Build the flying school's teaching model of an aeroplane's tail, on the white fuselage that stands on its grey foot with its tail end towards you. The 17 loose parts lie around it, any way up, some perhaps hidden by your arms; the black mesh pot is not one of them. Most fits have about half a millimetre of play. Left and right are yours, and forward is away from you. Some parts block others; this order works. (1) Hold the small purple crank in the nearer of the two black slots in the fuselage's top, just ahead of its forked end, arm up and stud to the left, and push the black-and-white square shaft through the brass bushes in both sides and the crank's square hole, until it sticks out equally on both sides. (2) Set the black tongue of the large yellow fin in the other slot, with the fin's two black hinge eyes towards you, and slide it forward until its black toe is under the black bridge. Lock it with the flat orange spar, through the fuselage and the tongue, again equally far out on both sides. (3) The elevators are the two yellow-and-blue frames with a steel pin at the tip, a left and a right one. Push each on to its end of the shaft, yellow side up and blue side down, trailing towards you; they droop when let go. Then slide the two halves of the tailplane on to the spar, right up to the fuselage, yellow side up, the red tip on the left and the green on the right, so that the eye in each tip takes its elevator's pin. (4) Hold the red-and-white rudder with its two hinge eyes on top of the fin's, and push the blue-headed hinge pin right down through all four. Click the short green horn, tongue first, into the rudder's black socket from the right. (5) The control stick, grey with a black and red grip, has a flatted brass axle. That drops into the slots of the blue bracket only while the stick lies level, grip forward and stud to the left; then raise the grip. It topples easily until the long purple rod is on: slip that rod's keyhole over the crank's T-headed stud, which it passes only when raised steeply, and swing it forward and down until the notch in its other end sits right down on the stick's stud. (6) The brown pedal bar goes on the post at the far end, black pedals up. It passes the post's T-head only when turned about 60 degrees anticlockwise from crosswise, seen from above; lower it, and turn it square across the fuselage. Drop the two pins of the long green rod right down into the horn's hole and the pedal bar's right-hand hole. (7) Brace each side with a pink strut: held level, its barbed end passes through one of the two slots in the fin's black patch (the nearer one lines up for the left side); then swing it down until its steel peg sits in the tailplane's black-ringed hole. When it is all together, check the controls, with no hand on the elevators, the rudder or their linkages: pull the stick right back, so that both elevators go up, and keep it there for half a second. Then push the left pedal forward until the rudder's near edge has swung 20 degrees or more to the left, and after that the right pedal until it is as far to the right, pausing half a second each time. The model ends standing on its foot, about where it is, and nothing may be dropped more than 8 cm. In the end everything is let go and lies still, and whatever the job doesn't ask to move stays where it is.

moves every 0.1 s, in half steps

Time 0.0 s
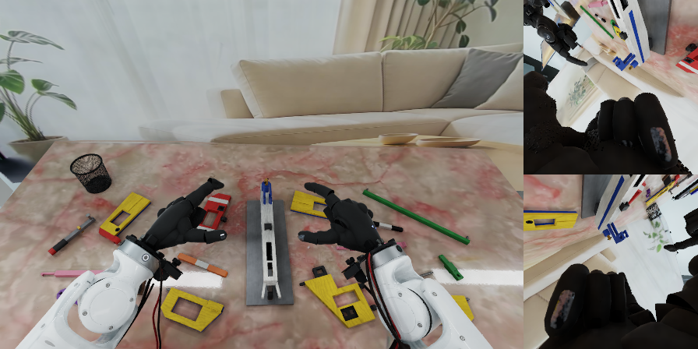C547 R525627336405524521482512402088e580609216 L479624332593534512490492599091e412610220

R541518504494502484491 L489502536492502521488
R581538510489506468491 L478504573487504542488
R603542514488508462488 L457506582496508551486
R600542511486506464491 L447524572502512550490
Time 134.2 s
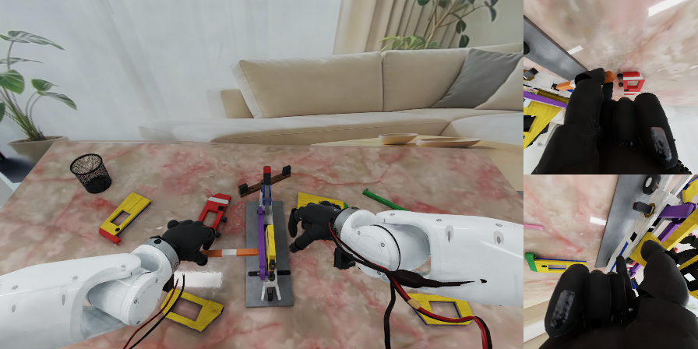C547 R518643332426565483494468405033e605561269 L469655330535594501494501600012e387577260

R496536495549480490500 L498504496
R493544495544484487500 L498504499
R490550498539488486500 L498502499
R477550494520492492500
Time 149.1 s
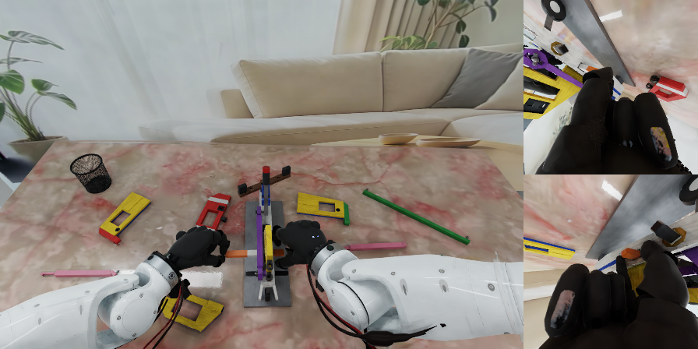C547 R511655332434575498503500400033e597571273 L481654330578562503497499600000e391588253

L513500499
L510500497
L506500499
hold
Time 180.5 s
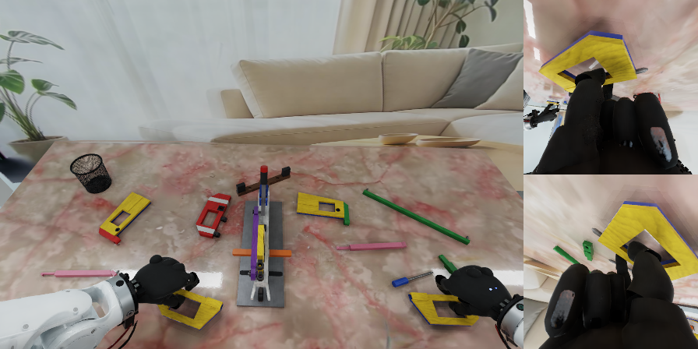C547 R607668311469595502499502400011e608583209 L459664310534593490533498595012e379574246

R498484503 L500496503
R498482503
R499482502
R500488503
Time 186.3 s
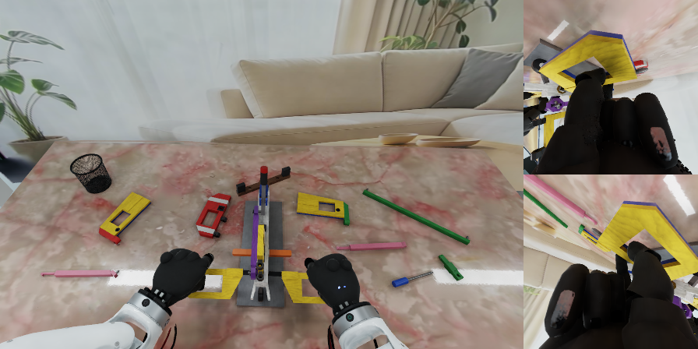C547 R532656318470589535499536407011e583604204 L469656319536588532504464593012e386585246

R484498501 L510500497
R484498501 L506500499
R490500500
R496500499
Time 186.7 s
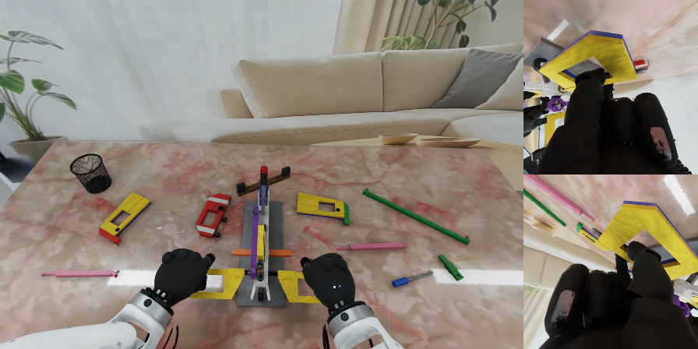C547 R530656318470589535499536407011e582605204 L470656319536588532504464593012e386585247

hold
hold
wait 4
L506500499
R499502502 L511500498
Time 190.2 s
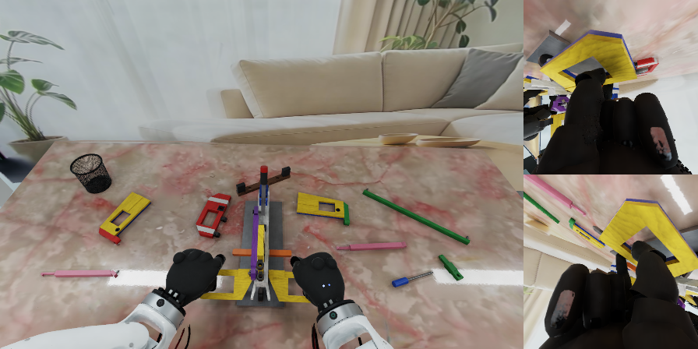C547 R525655318468589534500535407018e579606205 L475656319536588531504465594013e388588248

R503502500500500500495 L497500500500500500506
R503502500500500500504 L497500500500500500505
R504502501500500500505 L494502501500500500506
R513476492 L483476493
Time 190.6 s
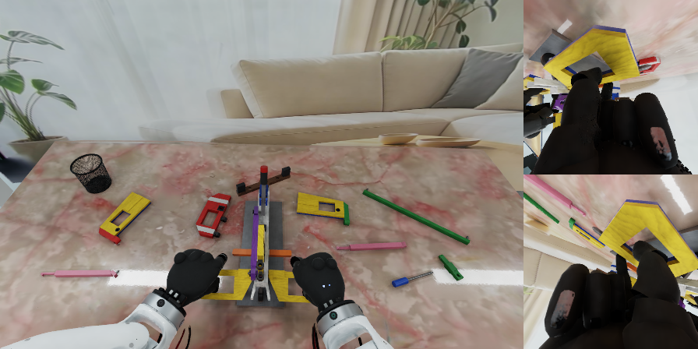C547 R525655318468589534500535406020e580606205 L476655318537588531505465594018e387586248

R522452483 L469454485497498500500
R525442517494504505505 L456432479481500499500
R526446553486508510505 L443422477468502497500
R530470590490516508510 L425414489465496490500
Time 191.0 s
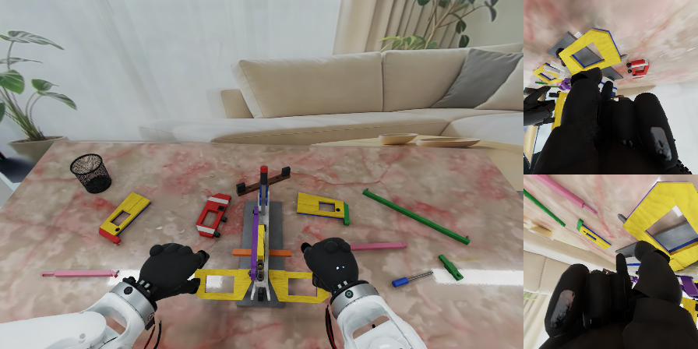C547 R530647323466590528495528404025e582606208 L466643313539591514504482598019e378572242

R530502604493522507509 L411420494463490486500
R528534603493522507510 L399440505471478482508
R527542600494520505507 L389454515482466477508
R529544598494516505500 L390480518493458475507
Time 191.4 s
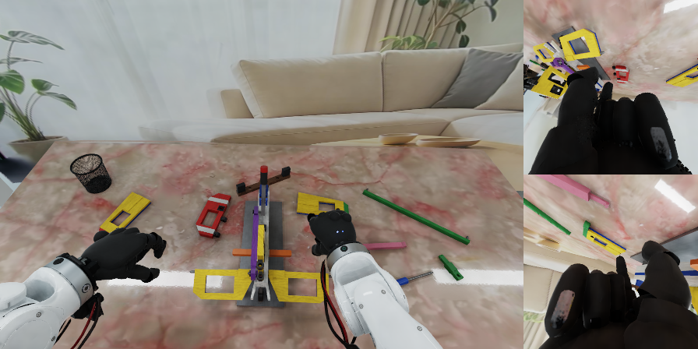C547 R536654343466590528480522404036e574612222 L447632314553585506485503599026e371555233

R532540601497512505500 L393498520498452474505
R523522565499506502500 L400518517500450476506
R510506524 L405526521503450478505
L414536528503450482506
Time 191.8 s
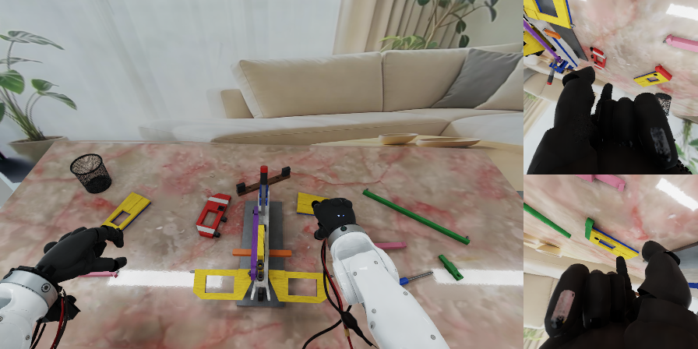C547 R539657353466590528476521405036e570613232 L427634319562573529451507587033e371553230

L422540538502448484500
L435548554500446493500
L443556567499444502500
L465558581500448510500
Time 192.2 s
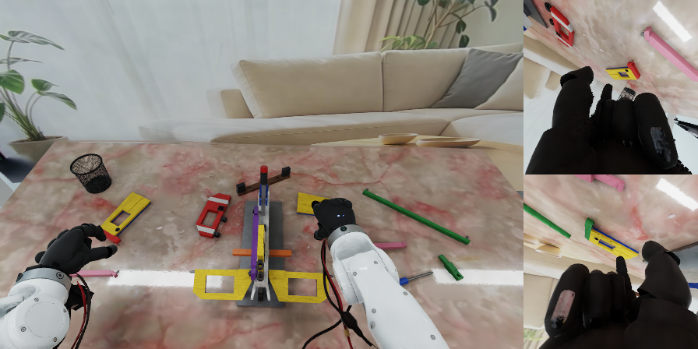C547 R539658353466590528476520405036e570613232 L414644330548571551421509561035e375566238

L477560589500454517500e559620556
L492562595499458522500e581626559
L493570590498458523500
L498544555500476514500
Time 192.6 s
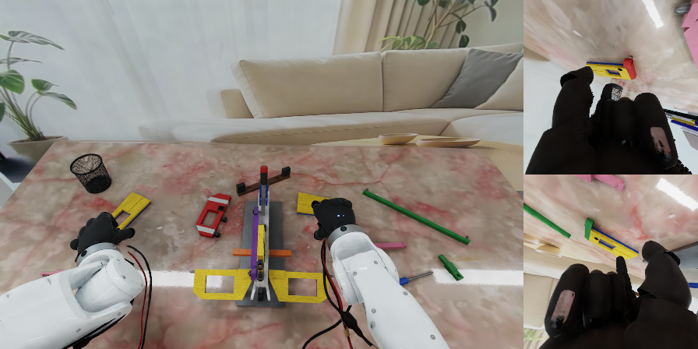C547 R539658353466590528476520405036e570613232 L413657347521577561407496537035e389587249

L495512521501492506500
L489500502
L494498501
L494498501
L494498501
L497498500
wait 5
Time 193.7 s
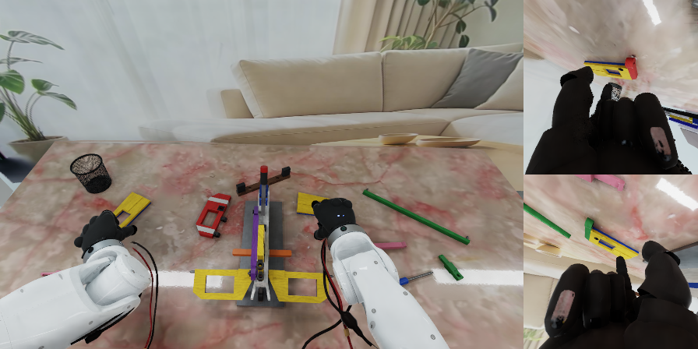C547 R539657353466590528476520405036e570613233 L412657349518577561407494535035e391589252

hold
R510506527494500498500 L480506518489502502500
R521510554486498495500 L462512537480504503500
R518502547491500496500 L464502533489502505500
R517500549492500494496 L465502532487502505495
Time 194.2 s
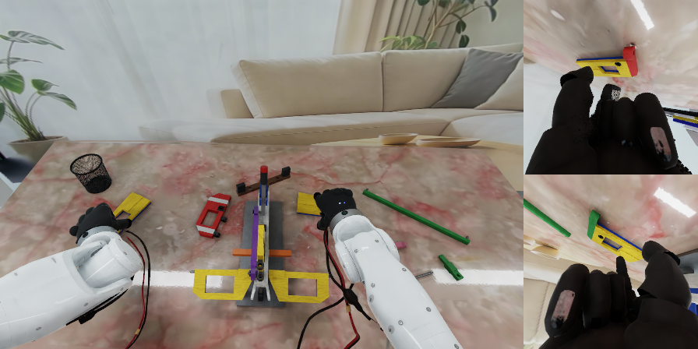C547 R542659361468592521477514404036e570612241 L407659354518583553407497537035e391586255

R520512555486498492500 L463514535477504506495
R518504544491500496500 L470502533487502505500
R517504546491500496500 L470502535489502505500
R520514555486498492500 L466514537479506505500
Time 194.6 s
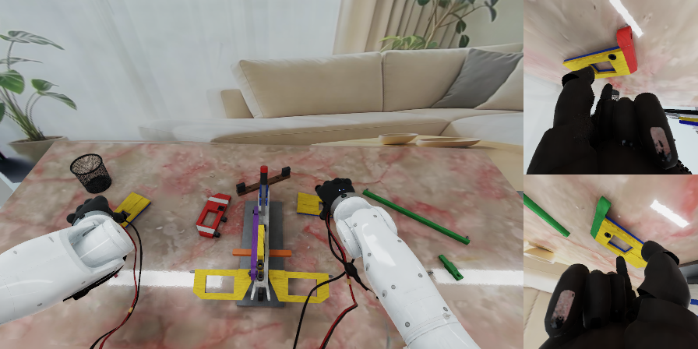C547 R546662371471595513479506402035e568609252 L400661360517590541408499540033e392583261

R517502546492500494500 L469504530487502505500
R515504545491500496494 L472506529489502505500
R518518551485498494494 L475522532483504503500
R515522545491500496500 L478524528489502505495
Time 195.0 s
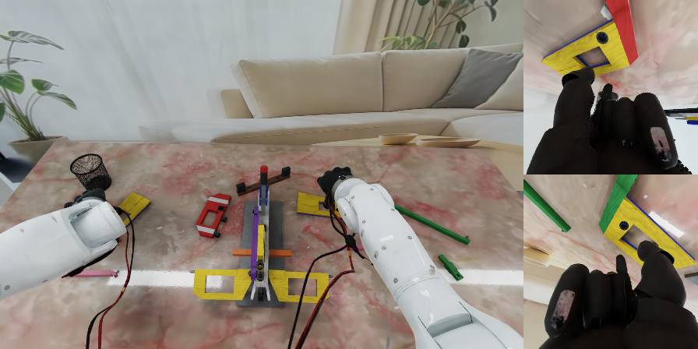C547 R549664381474596505479500402029e564603265 L394664366515594531409501542032e395581267

R505526528497500498500 L489526519498500503495
R501542506 L503536507
R499538502 L503538502
R498526499500500497493 L504528498497502500494
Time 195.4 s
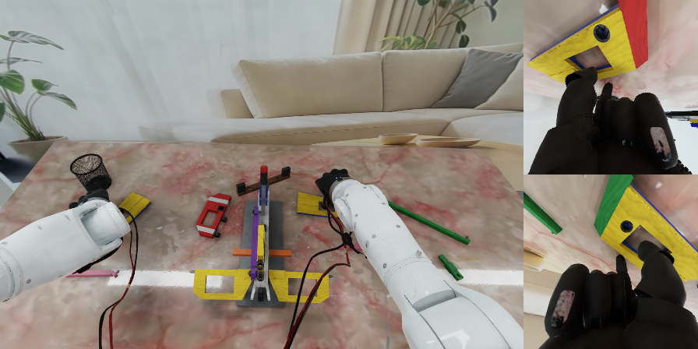C547 R549670383474597504480499402027e561599271 L394669369515594531409501542026e400583270

R501514498500500497493 L502516497497500500494
R502510497498500499491 L501508498500500500492
R502512497498500499494 L504508498500500500494
R502510497498500499484 L502508497500500500484
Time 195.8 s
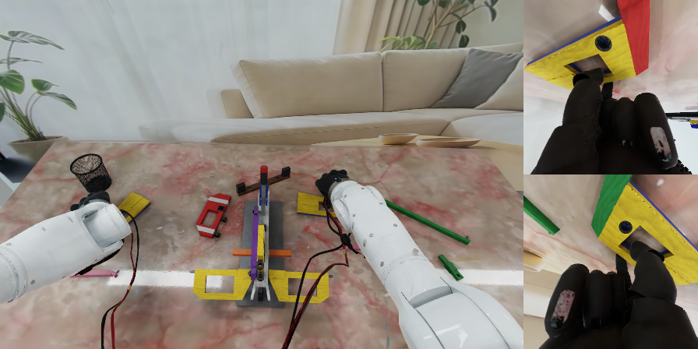C547 R549671383474597504480499402014e560599272 L394670369514594531409500542015e401584271

R502508494498500499486 L504506498498502499486
R502508494498500499490 L502504497498502499490
R502508494498500499491 L502504497498500499490
R503506495500500497491 L502504497500500500490
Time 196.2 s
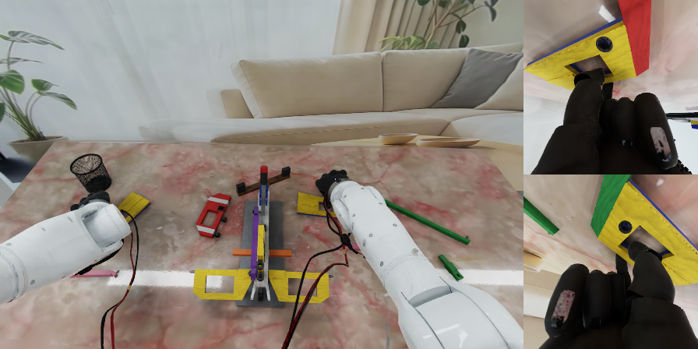C547 R549671383475597505480499402012e560599272 L394671369515594531409501542013e401584270

R503476495 L502474497
R502446494 L504444498
R498452503 L501450506
R497476508 L503476510
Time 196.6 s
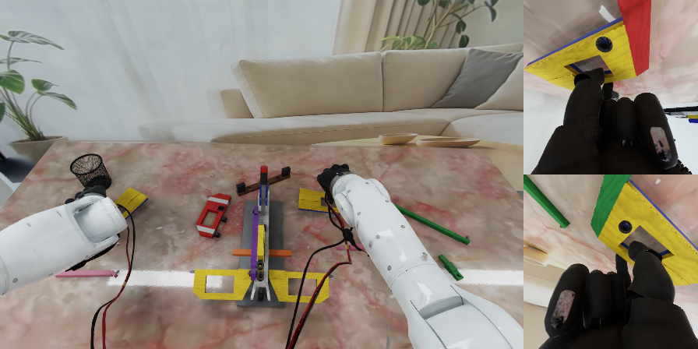C547 R549665383476597504480499402012e563600269 L394664368515594530409501542013e397581269

L500496503
L499496502
R500496503 L500496503
R500496503 L500496503
R500496503 L499496502
R499496502
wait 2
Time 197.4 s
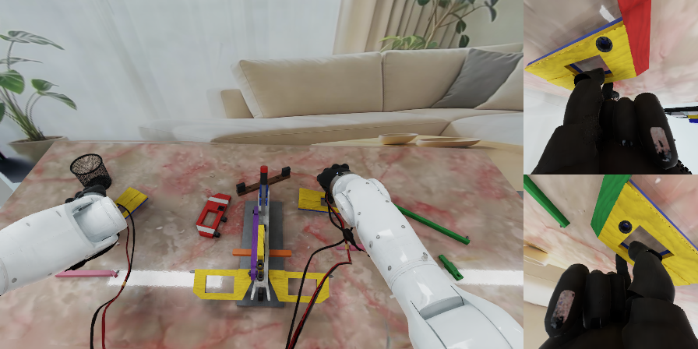C547 R549665383476597504480499402012e563601268 L394664368515594530409501542013e396580269

hold
hold
R496488461500498500491 L541490480500522500490
R492476421500494500491 L583480458500542500490
R490476400502492501491 L607480446498550499490
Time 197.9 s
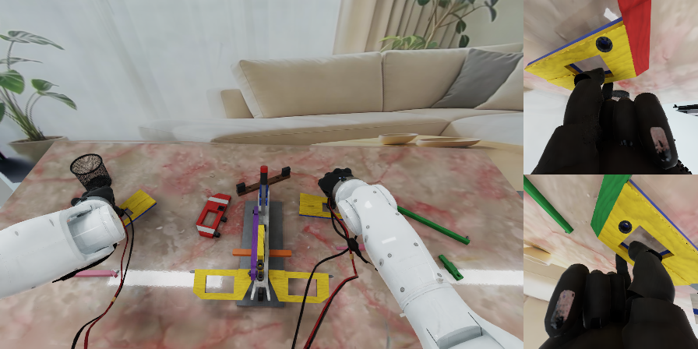C547 R548661373475597504482499402012e568605259 L404661364520594528418500558013e391577265

R488474399502492501491 L609480442500552500490
R487472400502494501491 L606480443500552500490
R487472400502494501491 L605482442498550499490
R488474399502492501491 L605478444498550499490
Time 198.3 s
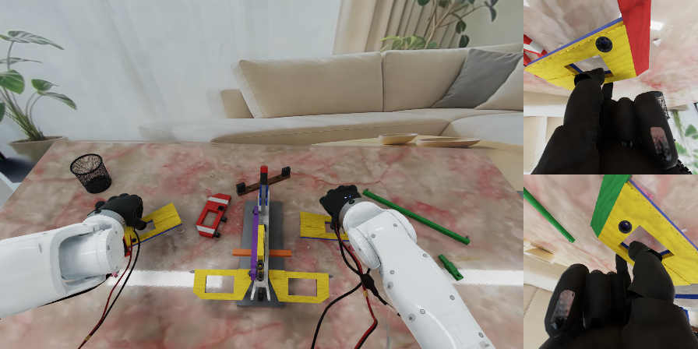C547 R546655353475597503486500401012e577609240 L426656353528594519445499583013e385571260

R490472400503492500491 L602478445500550500490
R487482408503494500491 L602478445501550498490e488488486
R483492417502494501491 L601480444500550500490e491492489
R481516450 L596486447498546499490
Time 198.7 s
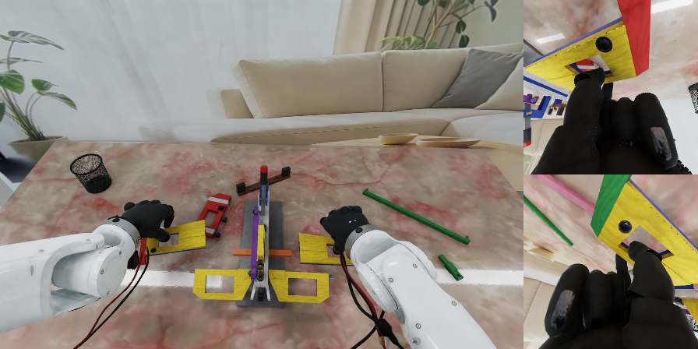C547 R543652337474597504491501400012e582608226 L446651342533594509478498598013e382569259

R479534481 L591492451498542499490
R485528494 L564516472500524500490
R493514495 L545538485498510499490
L520534492
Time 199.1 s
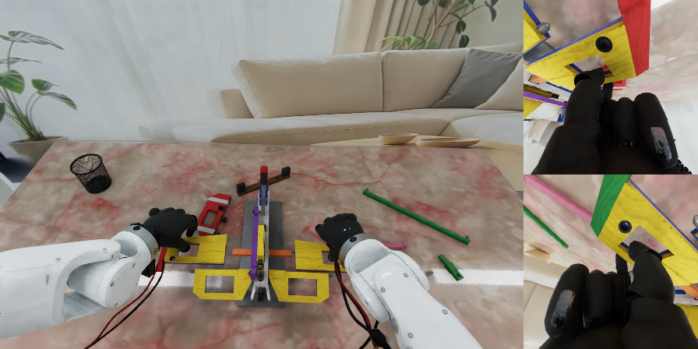C547 R541656335474597504491501400012e581609225 L458654338535594504493499600013e384570261

L505518493
L500506497
L502504497
L502504497
L501504496
L500504497
hold
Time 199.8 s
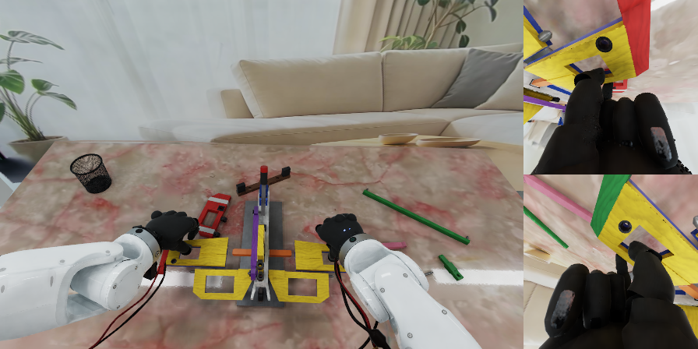C547 R541656335474597504491501400012e581609225 L458655337534594503493499600013e385571262

hold
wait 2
R497500500 L507500500
R494500501 L514500500
R493498500 L514500500
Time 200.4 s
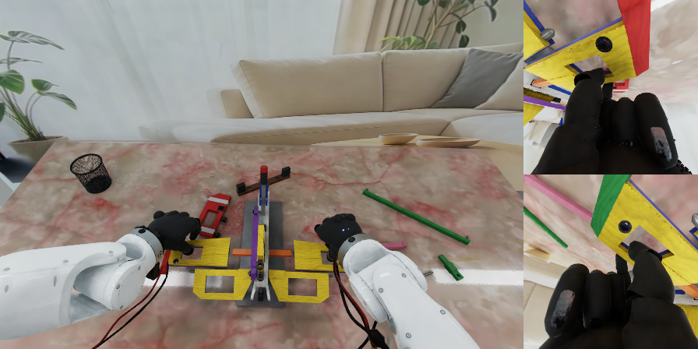C547 R540656335474597504491501400012e581609225 L460655337534594503494499600013e386571262

R493498503 L514500500
R492498501 L512500501
R490500500 L512500501
R488500499 L510500500
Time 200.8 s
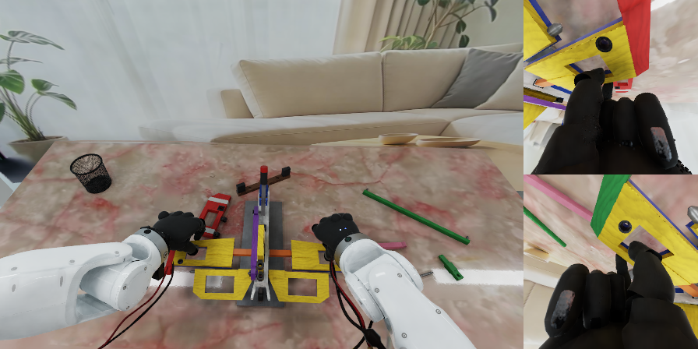C547 R539656335474597504491501400012e580610225 L462655337534594503494499600013e387572263

R487500501 L510498500
R487498501 L512498501
R488500499 L514498500
R493500500 L510498500
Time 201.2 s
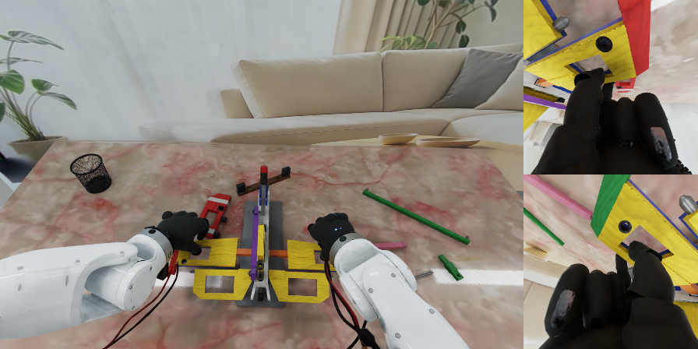C547 R536656336474597504491502400012e579610226 L464655337534594503494499600013e388573264

hold
hold
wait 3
R496500499 L506500499
R488500499 L511500498
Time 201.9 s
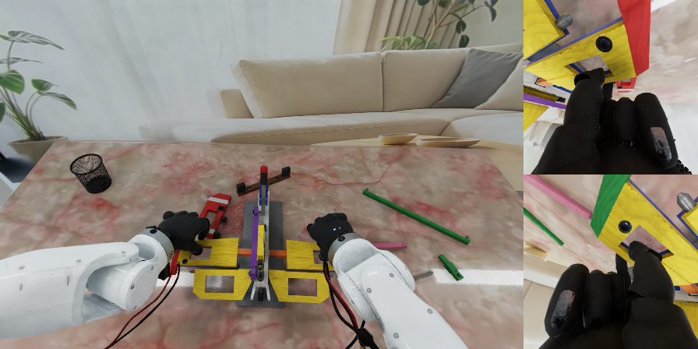C547 R536656335474597504491501400012e579610226 L465655337534594503493499600013e388573264

R487500501 L513500499
R487500501 L513500499
R486500500 L513500499
R488500499 L511498498
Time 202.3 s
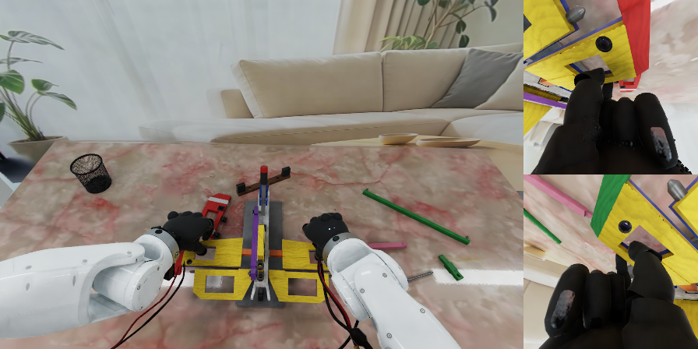C547 R533656336474597504491501400012e577611226 L467655337534594503493499600013e389574265

R493500500 L506498499
hold
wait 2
R493502500 L507500500
R488502499 L513502499
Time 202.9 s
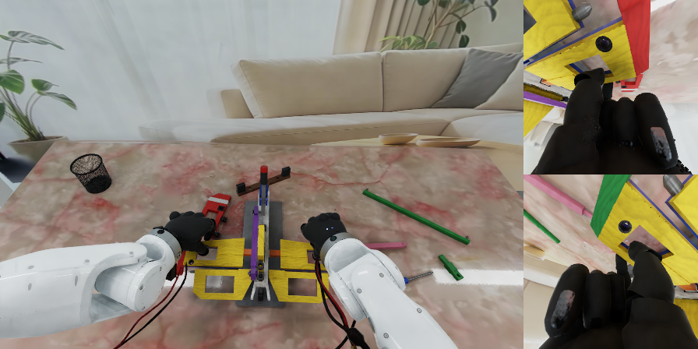C547 R532656336474597504491501400012e577611227 L469655337534594503493499600013e389574266

R490500500 L510502500
R488500499499500502491 L509502501
R486502500 L510502502
R490502500 L507502500
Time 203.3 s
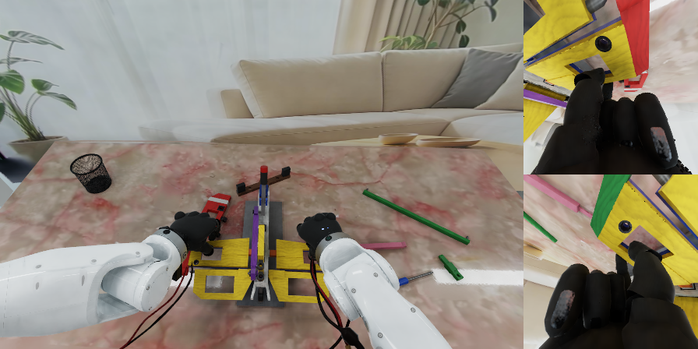C547 R530656336474596503491501400012e575612227 L471655337535594503494499600013e391575267

R496500499
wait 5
R497500500 L499502502
R496500499 L500502500498500499490
R493500500 L506500499
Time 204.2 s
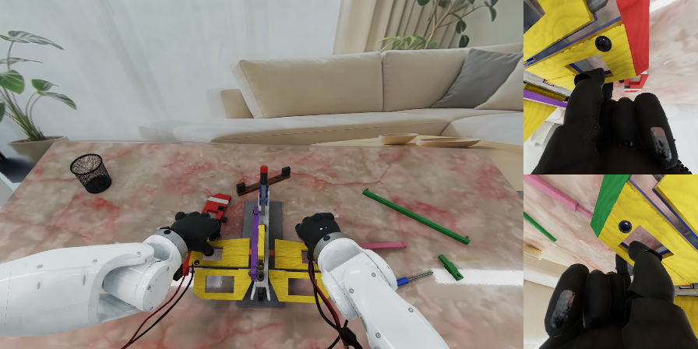C547 R529656336474596503491501400012e575612228 L471655337535594503493500600013e391575267

R490500500 L510500500
R487500501 L513500499
R487502501 L514500500
R493502500 L510500500
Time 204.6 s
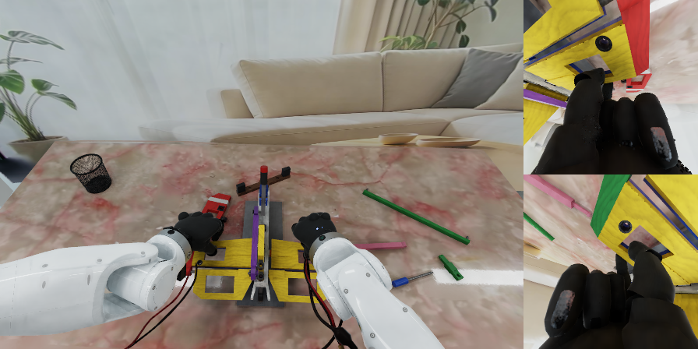C547 R527656336474596503491501400012e574612228 L473655337535594503493500600013e392575268

L506500499
hold
hold
R496502499 L506500499
R492502501 L510500500
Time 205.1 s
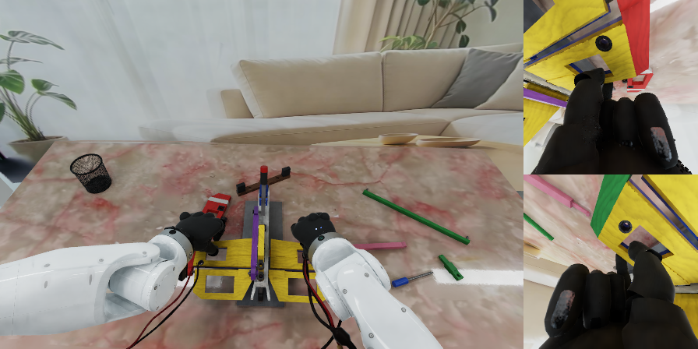C547 R526656336474596504491501400012e573612228 L474655337535594502493500600013e392576268

R487500501 L511500498
R490500500 L511500498
R493500500 L508500499
R496502499 L504500501
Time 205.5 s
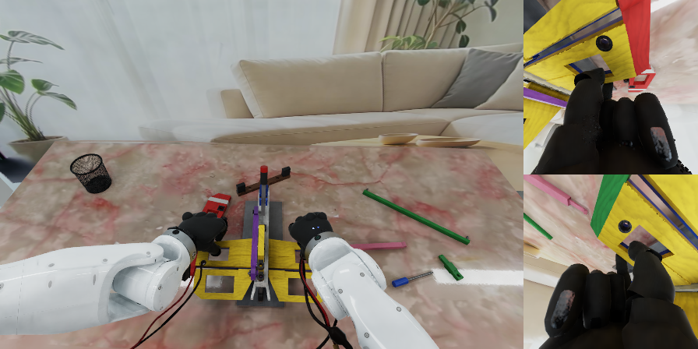C547 R525656336474596504490501400012e572613229 L475655337535594503493500600013e393576269

R496502499 L503500500
R496502499
R496502499 L504498498
R496502499 L504498498
R496500499
R496500499
R496500499
R496500499
R496500499
R496500499
R497500498
R497500498
R496500499
R496500499
hold
R497500498498500499509 L503500500498500499508
R498500499
R498502499500500500514 L500500500500502500514
R498502499500500500506 L500500500500502500505
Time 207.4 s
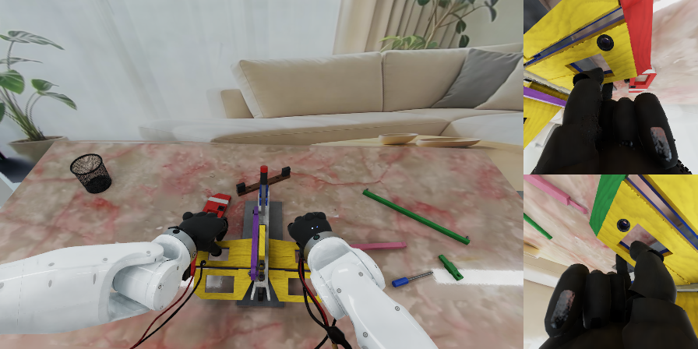C547 R524656336474596503491501400016e572613229 L476655336535593502494501600016e393576269

R501502498500500500506 L497502500500500500505
R512500501500502500507 L490504503502498501506
R522474501 L482482502
R527446500 L474464502
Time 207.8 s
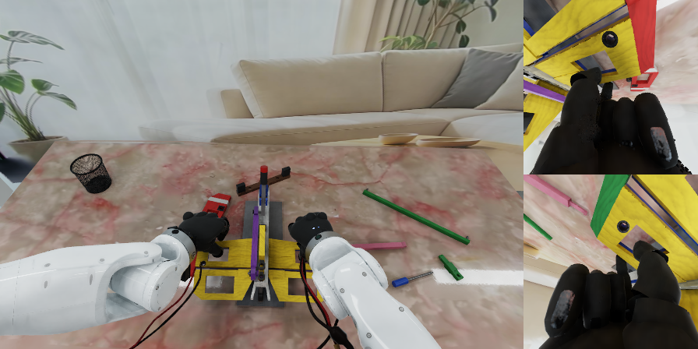C547 R526653335474596502491500400021e574612228 L476653335536593501495501600020e392575268

R554440486499496492500 L456458518496502499509
R582454470496492485500 L441462532492504497509
R603480458496492475507 L425478547492506497519
R605496452495490469507 L423496554490512498516
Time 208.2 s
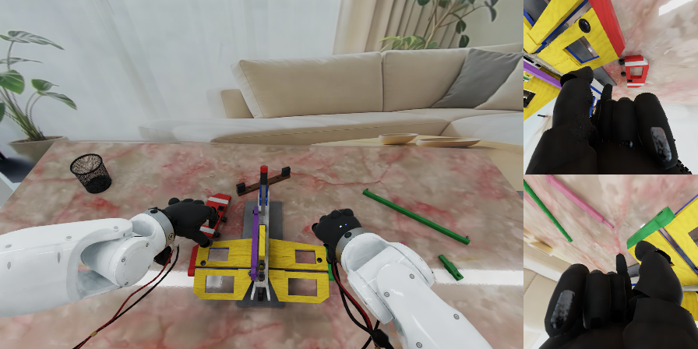C547 R541647328486599498497497400025e585607224 L468647339540591491504508600038e387568266

R599518443493488461510 L414510559488512499513
R596528443494490457508 L408514565490512498508
R590538438492488455507 L436510546494504501500
R588540437491488457500 L464504526
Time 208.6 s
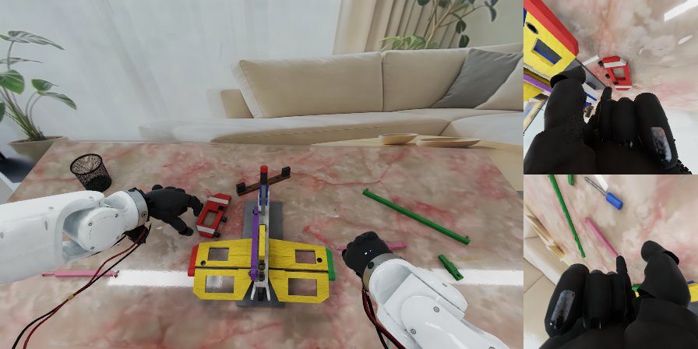C547 R561652317517598494503493400035e597597217 L456649347540590482512514598048e387566267

R588542437492486460500 L491500509
R589542440493486461500 L490500508
R555528463496492478500 L490500508
R519512484497498493500 L488500506
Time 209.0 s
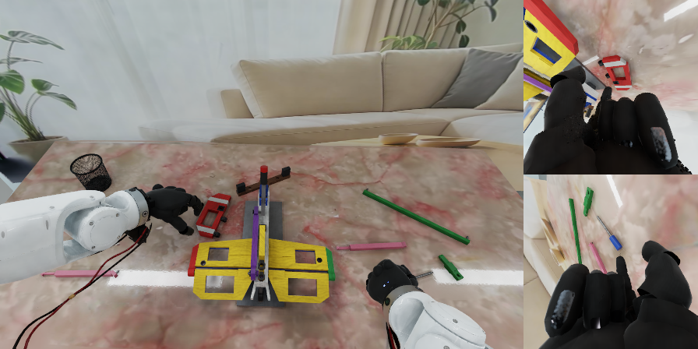C547 R574659308537592492509488401036e604590213 L456649347540590482512514598048e387566267

L491500506
L492500504
L495500504
hold
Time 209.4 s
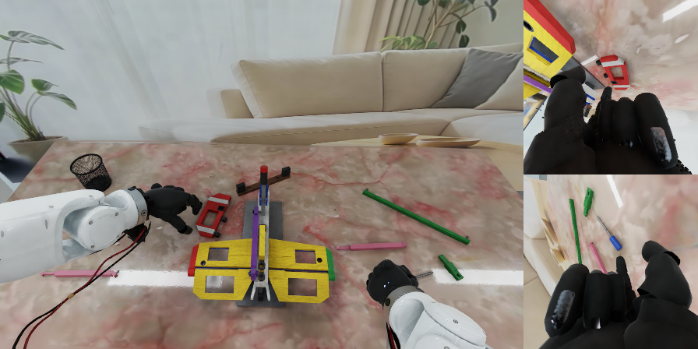C547 R575659308538592492509488401036e605589213 L455649348540590483511514598048e387566267

hold
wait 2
R510504517502492514500 L504522512508508499496
R520508534503486527500 L509544526514516498500
R538510539505486528495 L510564527513518499495
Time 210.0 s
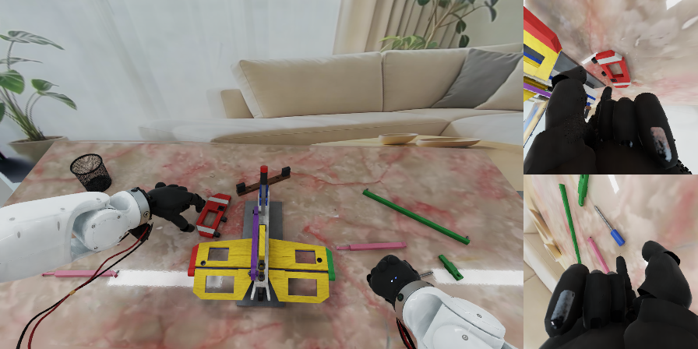C547 R575660312525597496517492402036e607586214 L456654352540591486518506598046e391569270

R538512539505484528495 L510566527513518499500
R539518535503484527500 L508560520510514500500
R539520535503486527500 L506556512507508500500
R530526526503492517500 L506548502
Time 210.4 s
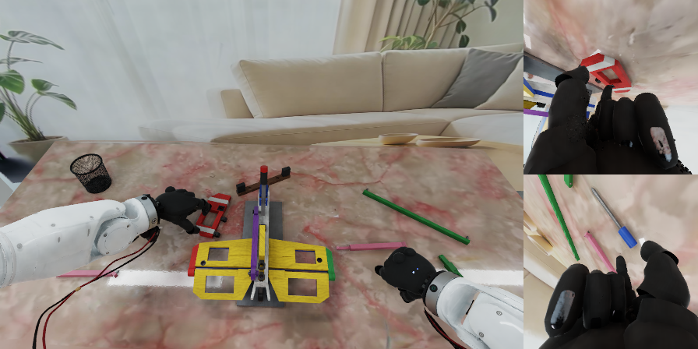C547 R581663319505600501530500405034e610583216 L458664357540591490526499596043e399576275

R523532516501498506500 L508542496
R504538505 L509538491
R502536501 L510536492
R500526500499500502489 L506526492499502502491
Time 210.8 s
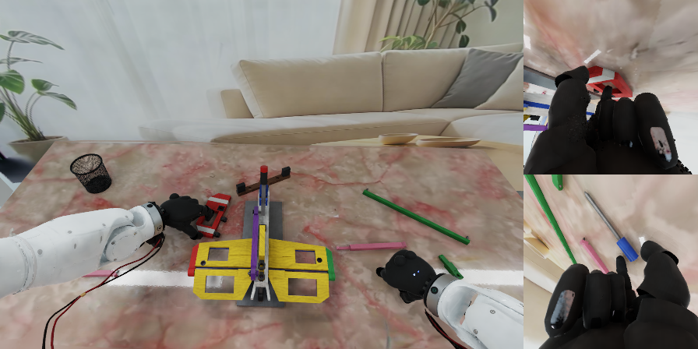C547 R583670320503600501531500405031e608586218 L459670357539591490526499596040e403580276

R500518500499500502489 L505516493499502502491
R499514502502500501489 L503510495500502500491
R499514502500500500493 L505510493498502499494
R500512500500502500483 L505510493498502499485
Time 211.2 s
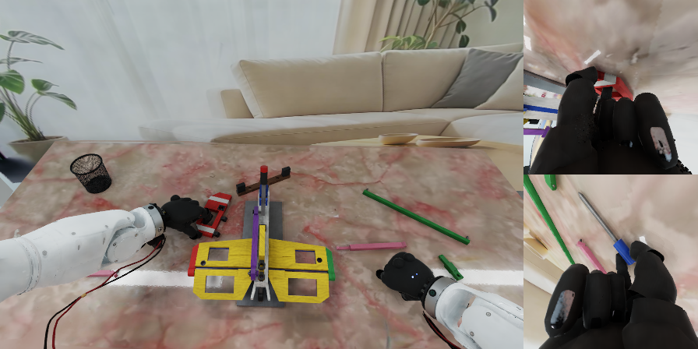C547 R582672320503600502531501405014e607587218 L459671357539591490527499596027e405581276

R501506498500502500486 L503506495500502500487
R501502496497500500491 L502506494500502500489
R502504494497500500491 L503506492499500502489
R501504498498500499491 L503506492499500502489
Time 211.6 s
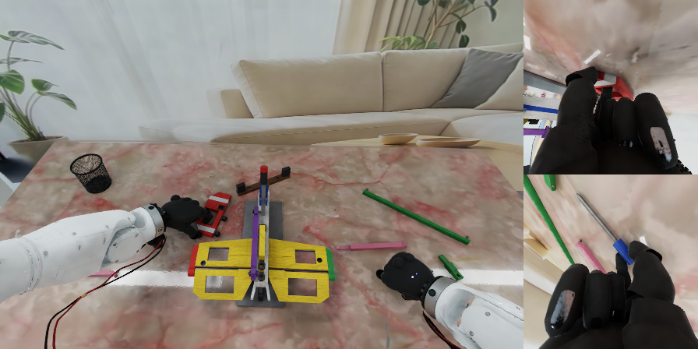C547 R582672320503600502531501405012e607587218 L459671357539592491527498596027e405581276

R501478498 L503506492
R501460498 L502506494
R499452502 L502506494
R498474499 L502506494
